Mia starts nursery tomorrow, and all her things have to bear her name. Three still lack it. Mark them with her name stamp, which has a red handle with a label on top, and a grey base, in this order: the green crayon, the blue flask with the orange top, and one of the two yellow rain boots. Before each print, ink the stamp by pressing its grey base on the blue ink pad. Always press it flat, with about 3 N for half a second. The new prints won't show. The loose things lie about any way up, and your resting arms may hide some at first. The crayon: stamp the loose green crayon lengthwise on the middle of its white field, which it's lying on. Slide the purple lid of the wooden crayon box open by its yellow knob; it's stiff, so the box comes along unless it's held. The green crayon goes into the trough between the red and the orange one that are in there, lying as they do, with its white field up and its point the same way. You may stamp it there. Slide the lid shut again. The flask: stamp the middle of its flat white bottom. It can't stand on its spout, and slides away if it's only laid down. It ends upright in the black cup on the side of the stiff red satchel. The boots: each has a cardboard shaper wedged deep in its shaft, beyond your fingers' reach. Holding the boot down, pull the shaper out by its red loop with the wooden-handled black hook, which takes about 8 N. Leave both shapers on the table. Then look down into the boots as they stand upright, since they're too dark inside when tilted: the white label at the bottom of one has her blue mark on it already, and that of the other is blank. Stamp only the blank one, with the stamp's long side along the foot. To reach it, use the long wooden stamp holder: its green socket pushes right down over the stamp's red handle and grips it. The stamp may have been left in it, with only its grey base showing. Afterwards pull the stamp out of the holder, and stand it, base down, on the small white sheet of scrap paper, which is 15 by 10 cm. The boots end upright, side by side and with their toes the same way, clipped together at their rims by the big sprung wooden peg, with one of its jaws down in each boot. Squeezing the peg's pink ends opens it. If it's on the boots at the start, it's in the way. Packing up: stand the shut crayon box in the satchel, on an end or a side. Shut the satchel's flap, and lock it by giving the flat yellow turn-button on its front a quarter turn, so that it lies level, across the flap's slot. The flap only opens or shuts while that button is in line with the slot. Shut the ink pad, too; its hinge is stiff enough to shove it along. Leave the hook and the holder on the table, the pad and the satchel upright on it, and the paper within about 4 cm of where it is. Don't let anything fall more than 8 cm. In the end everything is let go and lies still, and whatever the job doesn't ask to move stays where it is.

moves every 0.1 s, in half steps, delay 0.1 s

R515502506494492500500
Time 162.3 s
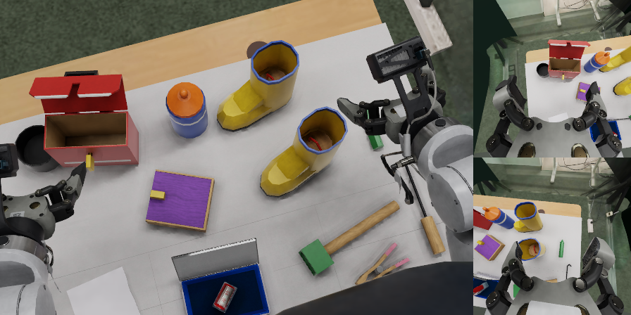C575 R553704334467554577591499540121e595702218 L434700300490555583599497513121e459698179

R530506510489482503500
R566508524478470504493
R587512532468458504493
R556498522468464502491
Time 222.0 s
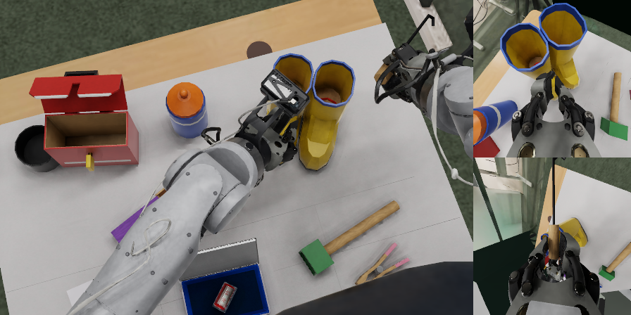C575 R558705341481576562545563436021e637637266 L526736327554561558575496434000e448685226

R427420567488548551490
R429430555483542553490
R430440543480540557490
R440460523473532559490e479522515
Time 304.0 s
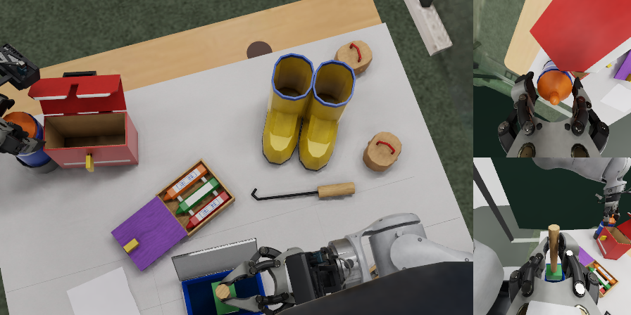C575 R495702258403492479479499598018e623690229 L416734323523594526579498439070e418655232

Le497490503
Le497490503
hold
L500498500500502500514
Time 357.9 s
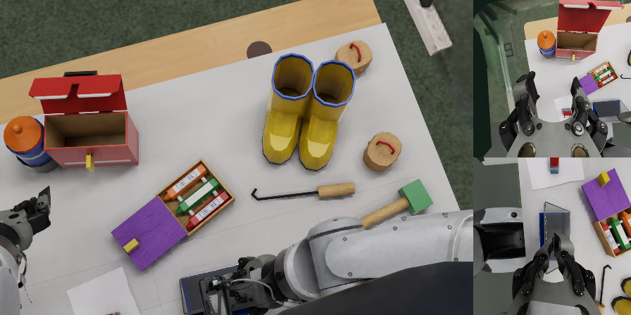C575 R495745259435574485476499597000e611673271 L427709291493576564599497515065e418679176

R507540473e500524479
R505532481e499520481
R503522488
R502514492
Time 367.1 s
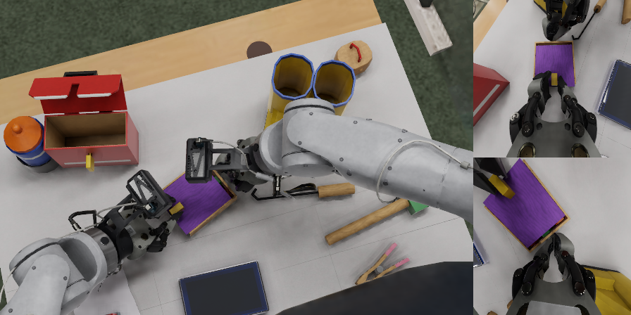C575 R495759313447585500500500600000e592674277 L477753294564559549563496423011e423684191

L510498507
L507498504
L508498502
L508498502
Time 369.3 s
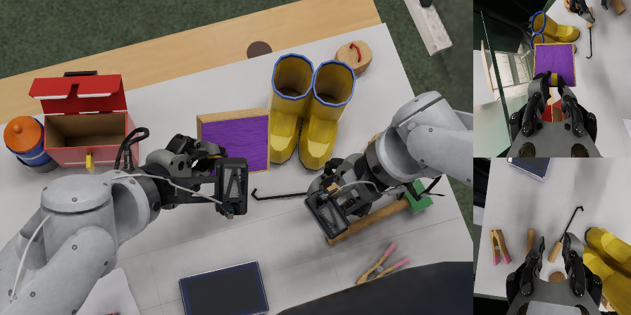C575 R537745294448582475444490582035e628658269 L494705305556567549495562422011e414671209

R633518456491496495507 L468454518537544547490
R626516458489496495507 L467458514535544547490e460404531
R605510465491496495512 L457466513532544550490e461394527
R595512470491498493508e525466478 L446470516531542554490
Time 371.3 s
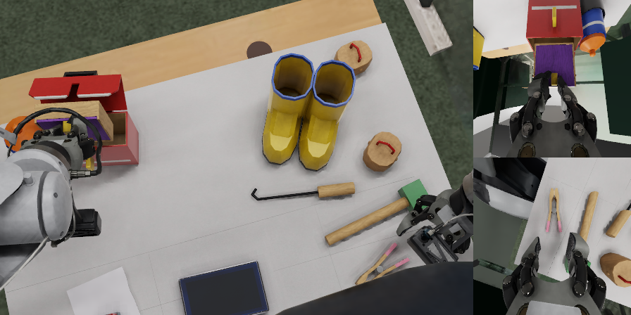C575 R572750279453580462438500578052e642646258 L440708315495581558400500491011e401625219

R502500507 L503496503
R502500507 L503496503
R503500505 L503496503
R503500503 L503498503
R503500503 L503498503
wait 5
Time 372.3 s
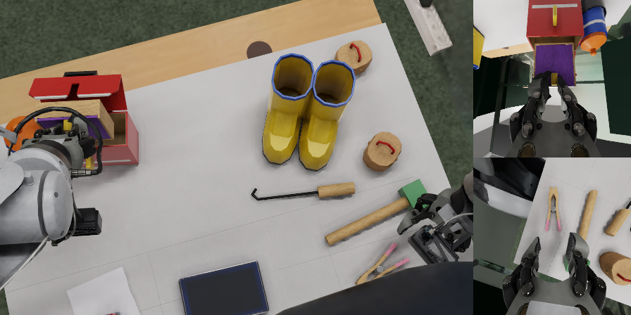C575 R572750280453580463438500578052e642645258 L441707315495581558400500491011e401625219

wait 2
L497504503
L496508505500502500490
L496524505
L496538505502502501490e509492519
L498552501e514494525
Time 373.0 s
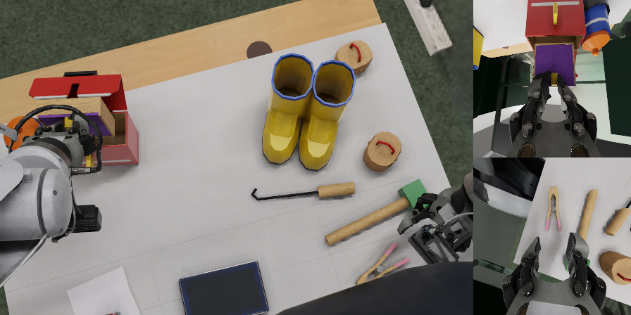C575 R572750280453580463438500578052e642645258 L441710317496581559400501492011e402626220

L494552500
L495552505
L497556503
L498550506e518510526
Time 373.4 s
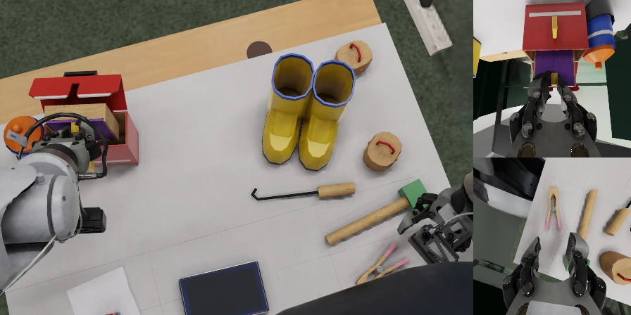C575 R572750280453580463438500578052e642645258 L440719318496580560400501492011e404627224

L499542504e518504526
L497526503
L495516503
L498510499
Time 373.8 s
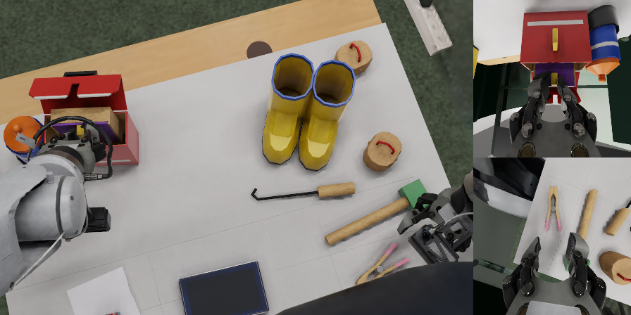C575 R572750280453580463438500578052e642645258 L440726320496580560400501492011e407629228

L499506498
hold
hold
L498508499
L498512499
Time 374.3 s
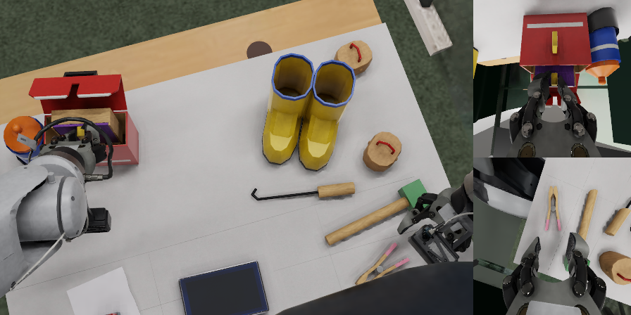C575 R572750280453580463438500578052e642645258 L440727319496580559400501492011e407629228

L501512498
L501512498
L500514500e508496510
L498512499e509494513
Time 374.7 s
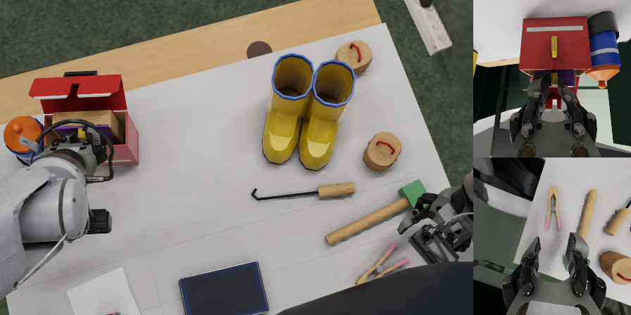C575 R572750280453580463438500578052e642645258 L440730319496580559400501492011e407630229

L498510499
L498508501
L500510500
L500512500
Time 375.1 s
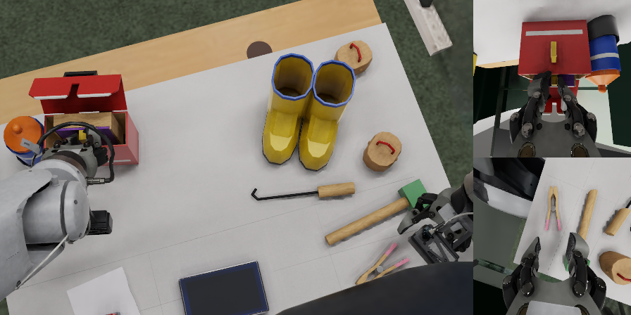C575 R572750280453580463438500578052e642645258 L440732319496580559400501492011e408630230

L500514500
L499514498
L500500500500500500490
L500500500
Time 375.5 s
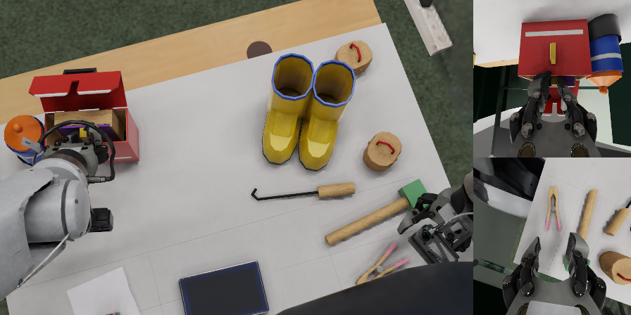C575 R572750280453580463438500578052e642645258 L440732321496580561400501492011e409631231

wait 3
L501500498
L501500498500500500514
L501500498500500500512
L501500498500500500510
hold
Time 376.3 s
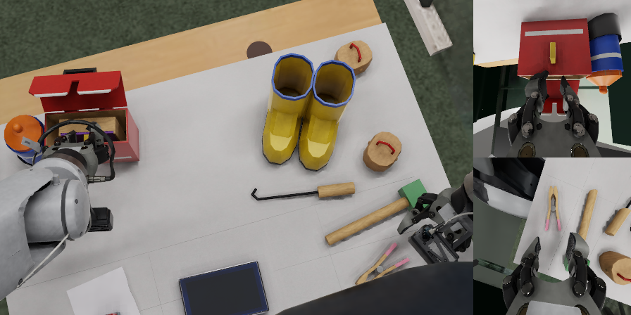C575 R572750280453580463438500578052e642645258 L440732321496579561400501492022e409631231

hold
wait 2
L500490492
L500478484
L501464473
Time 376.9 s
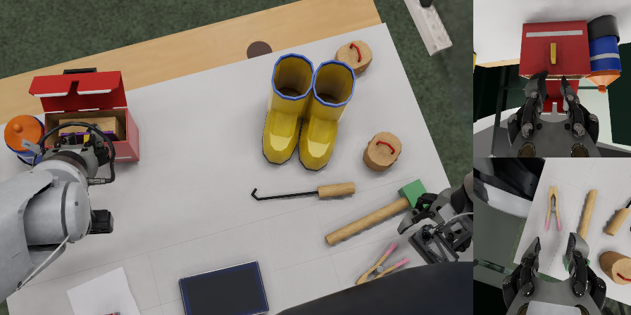C575 R572750280453580463438500578052e642645258 L440731319496580560400501492022e408630230

L499458466
L501466475
L500478485
L500490494
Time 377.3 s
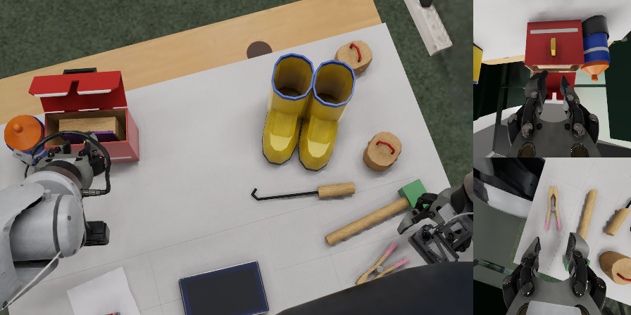C575 R572750280453580463438500578052e642645258 L440724314496579561400501492022e405626225

L499496498e501488502
Le503490505
hold
hold
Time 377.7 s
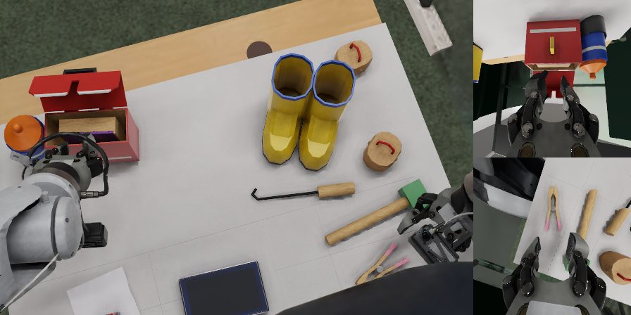C575 R572750280453580463438500578052e642645258 L439723313496580560400501492022e405624225

hold
hold
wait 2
L486498498498490493500
L473494499497480487500
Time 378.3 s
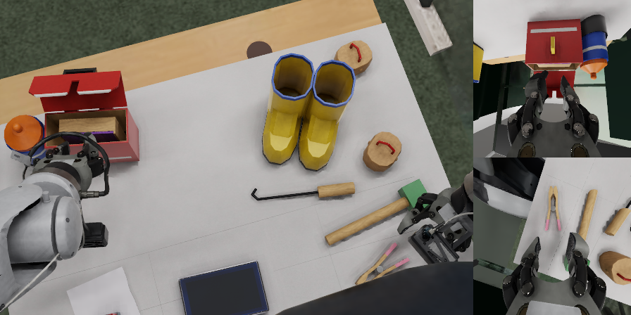C575 R572750280453580463438500578052e642645258 L440723313496580560400502491022e404624224

L442488499495458472495
L420484497494442461495
L407478499495436459495
L411478500494436461500
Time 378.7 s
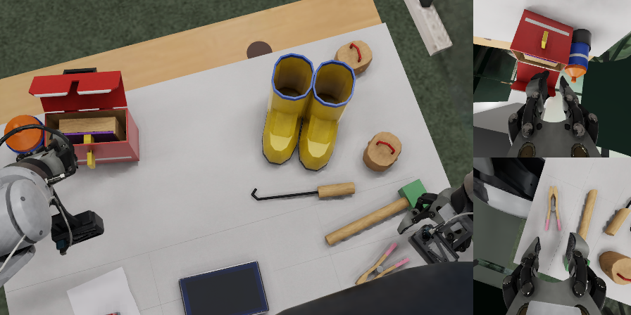C575 R572750280453580463438500578052e642645258 L429721312496583555410522461018e401626218

L424480506494436461500
L435480509495436459500
L453480514493438459500
L462480518493438459500
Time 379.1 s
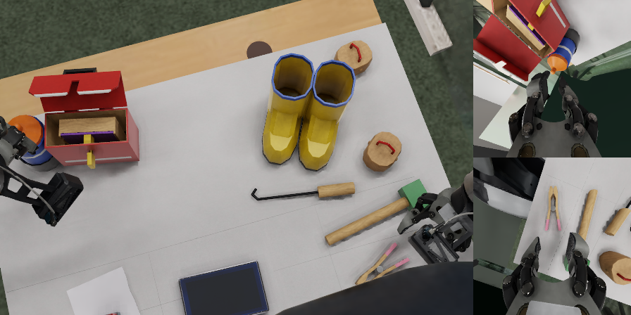C575 R572750280453580463438500578052e642645258 L416718313498587549446541426016e398629213

L474480526495438459493
L482482528494440461493
L488482528493440459494
L490480528493438459500
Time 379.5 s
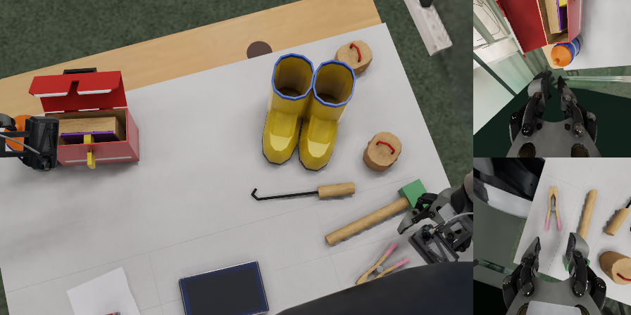C575 R572750280453580463438500578052e642645258 L413714317504589545497545411009e399632214

L497480532493438459500
L508482538493438459500
L525482544495438459500
L538482550495440459500
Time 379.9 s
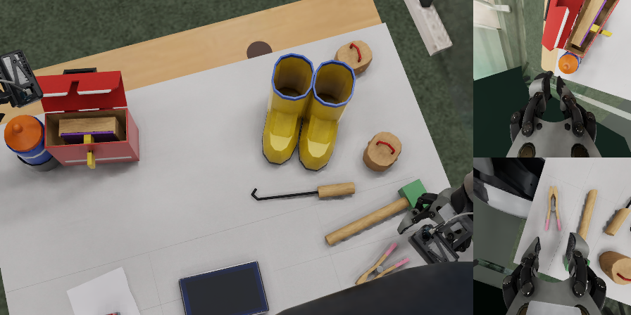C575 R572750280453580463438500578052e642645258 L414710324511589544549533420007e402634220

L552482554493440459500
L557482557493440459500
L553484548494450463493
L545488541494458469493
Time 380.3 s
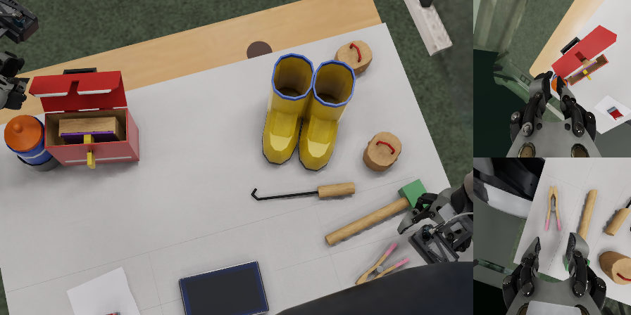C575 R572750280453580463438500578052e642645258 L425706334518587546585510448004e408637228

L526492528497470481500
L518496517499482487500e512516510
L505500505500492494500e505514504
hold
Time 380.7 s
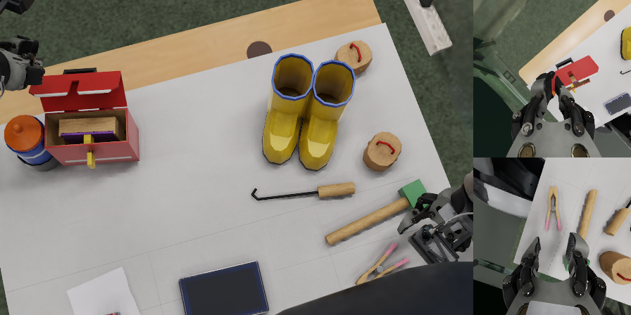C575 R572750280453580463438500578052e642645258 L431704340520586548594497465000e411639232

hold
L496502501
L496502501
hold
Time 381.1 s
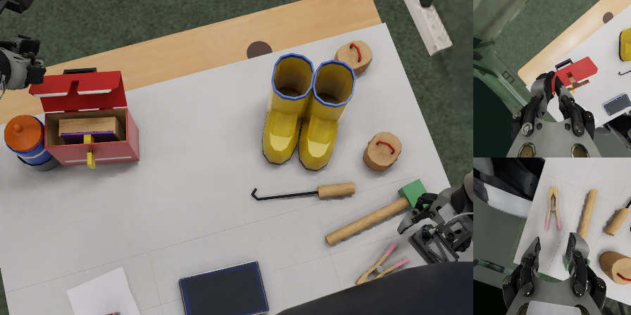C575 R572750280453580463438500578052e642645258 L431704340521585548594497466000e411640232

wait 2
L498512501
L496522505
L496542505
L497558503
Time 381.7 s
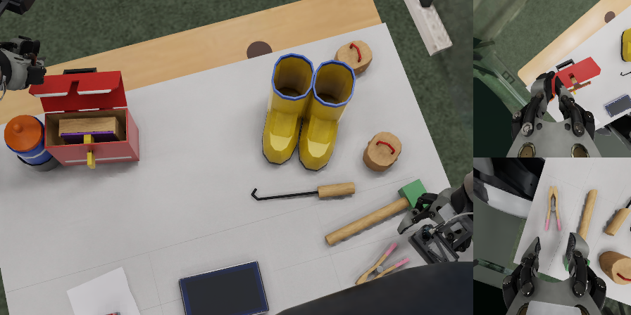C575 R572750280453580463438500578052e642645258 L430707341521585548594497466000e412641232

L499544473509498496500
L502518447519498493500
L501508430527500491500
L505512429530502488500
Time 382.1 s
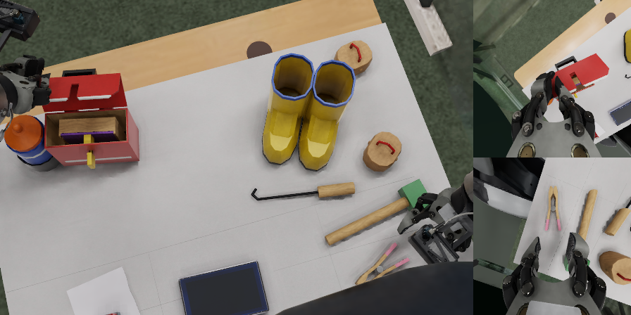C575 R572750280453580463438500578052e642645258 L430712336523579557594497466000e407645224

L506526425530502488500
L503532428530500488500e473524401
L505542431531500486500e484528415
L505548437531498486500
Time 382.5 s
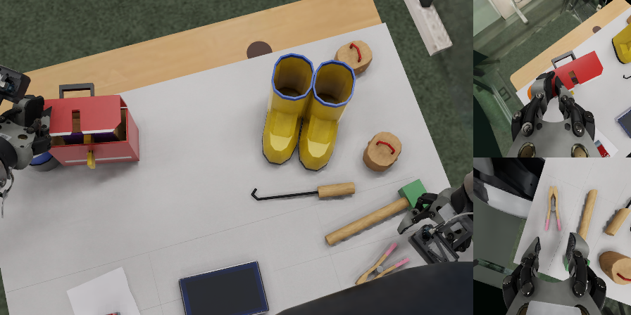C575 R572750280453580463438500578052e642645258 L432715323530560574593497464000e400648205

L503558445530498488500
L503564451530500488500
L498574462530500488500
L501578473528500487500
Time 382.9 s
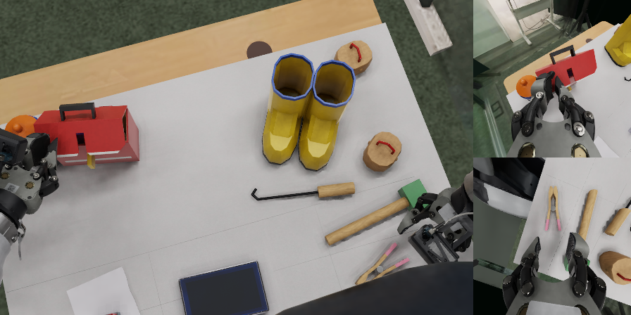C575 R572750280453580463438500578052e642645258 L432724315534536587593497464000e400655197

L502574486526500489500
L499568496524500490500
L498556501519498493500
L499548504516498494500
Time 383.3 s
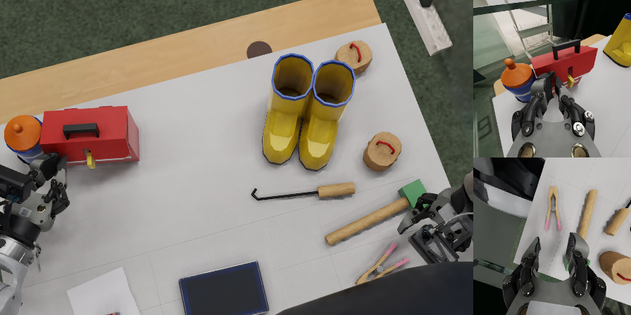C575 R572750280453580463438500578052e642645258 L433737313537516592593497463000e408667201

L498532506509500496500
L498524506
L497510503
L499504504
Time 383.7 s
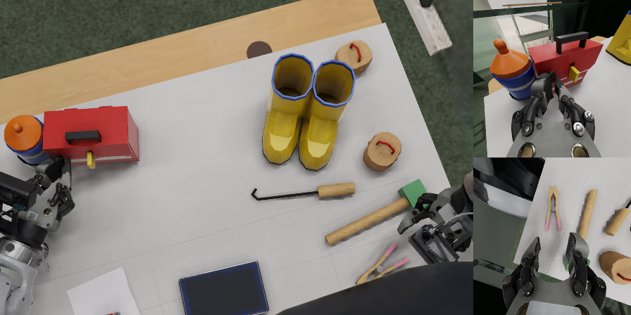C575 R572750280453580463438500578052e642645258 L432743314537510592593497463000e415674205

L499500502
hold
hold
hold
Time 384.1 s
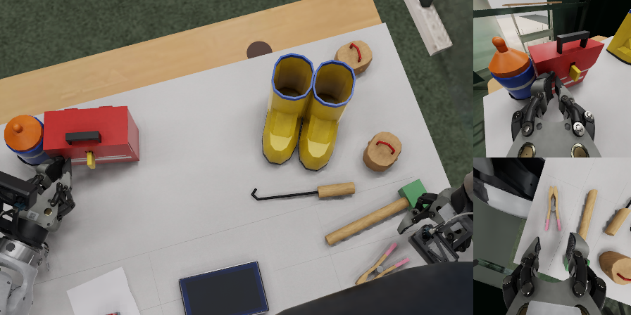C575 R572750280453580463438500578052e642645258 L432743314537510592593497463000e415675205

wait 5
L501500490
L503500480
L505502458
L508502442498498499500
L517496453483482502514
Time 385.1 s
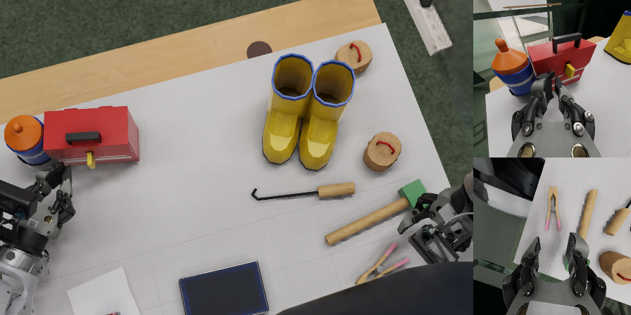C575 R572750280453580463438500578052e642645258 L433742309537510593593498464000e412673202

L530490473468468504511
L547474488463464500520
L546474492461462500512
L543474495467468499515
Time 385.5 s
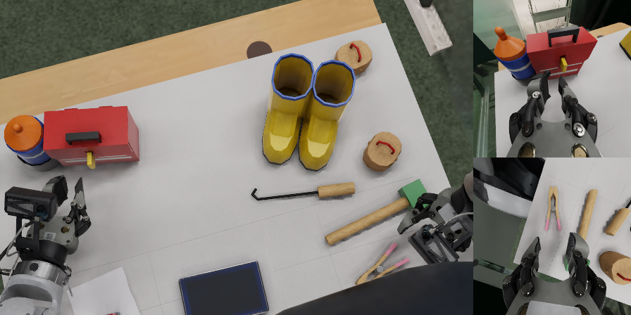C575 R572750280453580463438500578052e642645258 L437741304512533594599497488017e406666192

L540476499473474501509
L525484501483482502507e507510506
L524488504490490497500e509512505
L508498500494494498500
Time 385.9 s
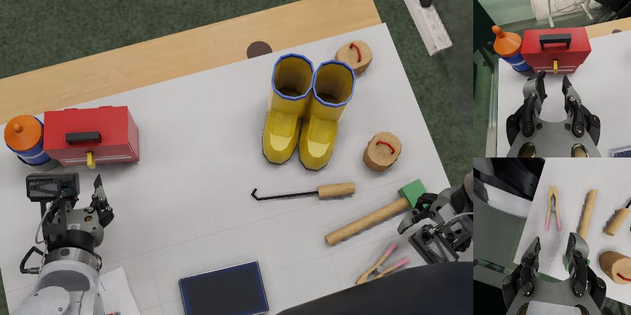C575 R572750280453580463438500578052e642645258 L442738304495549587600498507031e405665193

L506500500
hold
hold
L502504507
L503508513
